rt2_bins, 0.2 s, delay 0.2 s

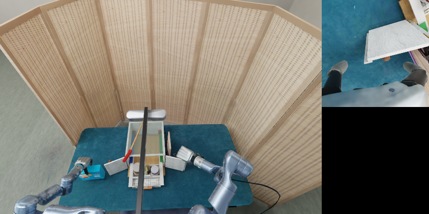R 389 -198 247, 24 -10 -97, 50 87 4, 95, tips 8 76 137, 1 158 143, -13 85 74, -31 81 76, -47 82 64. L 349 448 159, -18 -9 -98, 98 10 -19, 45, tips -13 87 120, 1 126 148, 13 71 73, 29 75 69, 47 77 66. Camera -111 -37 1283, 69 -1 -73, 0 -100 1

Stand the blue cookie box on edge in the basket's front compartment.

0 128 128 128 128 128 128 8 128 128 128 128 128 128 128 128 128 128 128 128 128 128 128 108 121 135 132 140 134 255 128 128 128 128 128 128 128 128 128 128 128 128 128 128 128
